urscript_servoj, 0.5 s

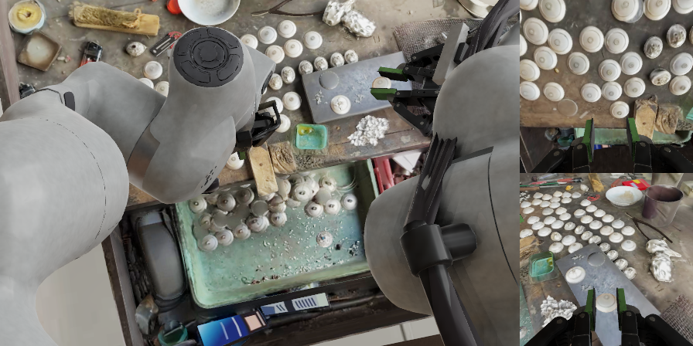R joints 50 41 -54 -140 113 97 -152, 504 -179 37, 36 79 -50, 91 -42 0, 27. L joints -12 14 -18 -140 9 153 -48, 415 57 45, 0 0 -100, 20 -98 -1, 40. Camera 118 30 1101, 24 -2 -97, -8 -100 0
servoj([0.8809, 0.7138, -0.9458, -2.4425, 1.9799, 1.7017, -2.6538]) # right
rq_move(178) # right
servoj([-0.2166, 0.2478, -0.3082, -2.4435, 0.1519, 2.6626, -0.8350]) # left
rq_move(137) # left

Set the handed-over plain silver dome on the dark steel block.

servoj([0.8978, 0.7268, -0.9616, -2.4509, 1.9986, 1.6855, -2.6521]) # right
rq_move(255) # right
servoj([-0.2226, 0.2748, -0.3036, -2.4400, 0.1719, 2.6934, -0.8474]) # left
rq_move(138) # left
